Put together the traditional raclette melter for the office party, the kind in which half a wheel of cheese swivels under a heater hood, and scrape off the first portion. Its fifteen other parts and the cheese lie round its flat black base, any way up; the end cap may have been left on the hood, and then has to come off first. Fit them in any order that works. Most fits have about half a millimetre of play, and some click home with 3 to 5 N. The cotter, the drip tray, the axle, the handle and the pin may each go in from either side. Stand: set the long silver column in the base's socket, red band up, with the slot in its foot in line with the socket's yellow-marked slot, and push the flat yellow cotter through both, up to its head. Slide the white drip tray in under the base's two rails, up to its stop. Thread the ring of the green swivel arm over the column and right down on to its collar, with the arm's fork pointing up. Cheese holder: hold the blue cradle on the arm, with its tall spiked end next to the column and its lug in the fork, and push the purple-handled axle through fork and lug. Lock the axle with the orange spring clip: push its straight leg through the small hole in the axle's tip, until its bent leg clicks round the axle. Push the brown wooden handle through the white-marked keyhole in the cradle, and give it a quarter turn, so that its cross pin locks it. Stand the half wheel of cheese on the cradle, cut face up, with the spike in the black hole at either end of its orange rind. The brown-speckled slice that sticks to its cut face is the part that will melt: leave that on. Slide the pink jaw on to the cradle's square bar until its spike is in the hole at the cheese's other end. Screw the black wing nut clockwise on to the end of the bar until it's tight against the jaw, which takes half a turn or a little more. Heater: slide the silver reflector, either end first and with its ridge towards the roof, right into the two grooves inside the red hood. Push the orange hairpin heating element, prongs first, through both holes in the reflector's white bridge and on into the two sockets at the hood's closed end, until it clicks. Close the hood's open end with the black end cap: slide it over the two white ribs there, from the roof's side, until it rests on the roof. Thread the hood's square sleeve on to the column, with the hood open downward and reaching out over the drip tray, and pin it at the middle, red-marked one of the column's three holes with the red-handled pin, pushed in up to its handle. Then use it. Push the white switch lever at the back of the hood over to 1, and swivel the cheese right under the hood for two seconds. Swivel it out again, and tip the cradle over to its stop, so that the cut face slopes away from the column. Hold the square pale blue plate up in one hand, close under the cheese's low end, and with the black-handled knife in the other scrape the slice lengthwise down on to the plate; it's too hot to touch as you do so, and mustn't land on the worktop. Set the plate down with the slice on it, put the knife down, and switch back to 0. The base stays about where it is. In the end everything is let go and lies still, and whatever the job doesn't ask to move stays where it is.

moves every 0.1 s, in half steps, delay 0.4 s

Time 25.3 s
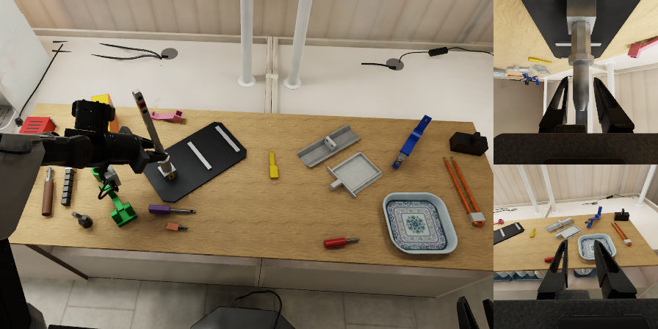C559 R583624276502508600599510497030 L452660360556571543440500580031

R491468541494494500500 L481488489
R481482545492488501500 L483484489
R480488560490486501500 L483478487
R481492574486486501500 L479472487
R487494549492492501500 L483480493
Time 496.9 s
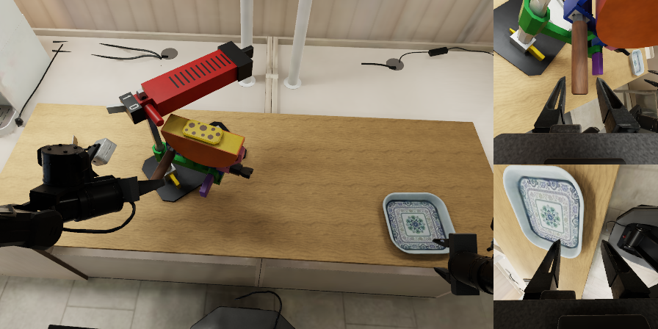C559 R601674305499588547500547412048 L456648333562558553576441474038

L502500502500500500480
L500500500500500500489
hold
hold
hold
L508500499500492500500
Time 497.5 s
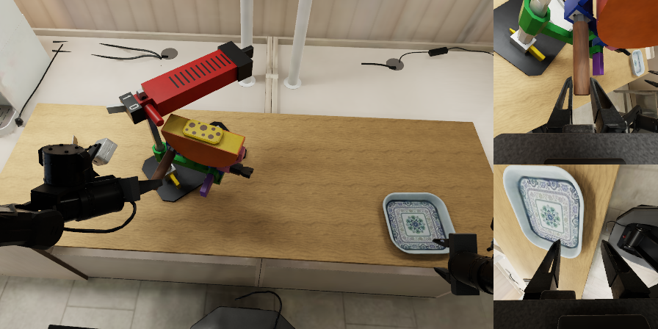C559 R601674305499588547500547412048 L456648333562558553576441475020

L516500499500484500500
L524500502502478500500
L528500504500474500500
L531498508500472500500
L533498510502470500500
L531500512502472500500
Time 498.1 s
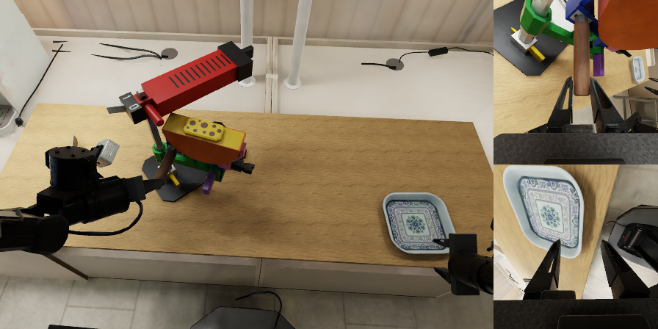C559 R601674305499588547500547412048 L458649334557558558578441482020

L531500512500472500500
L527500516500472500500
L525500520500472502500
L525500520500472500500
L525500520500472500500
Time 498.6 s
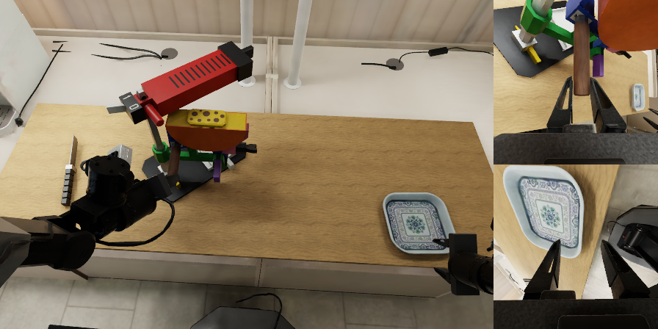C559 R601674305499588547500547412048 L465648337537558573580440506020

L524502522500472500500
L524502524500470500500
L522502527500470502500
L518500525500474502500
L513500517500484500500
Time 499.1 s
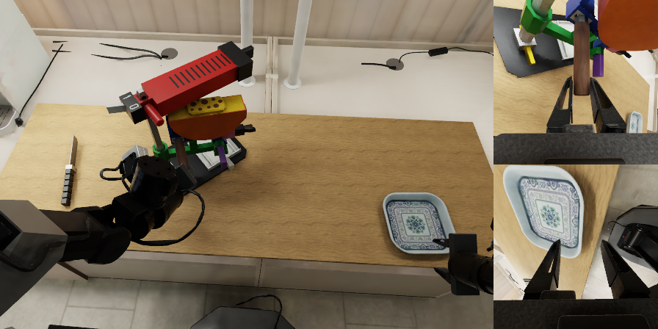C559 R601674305499588547500547412048 L471648341516558580576441527020

L511500515500486500500
L509500515500486500500
L507500518500484500500
L507498516500488500500
L507500516500488500500
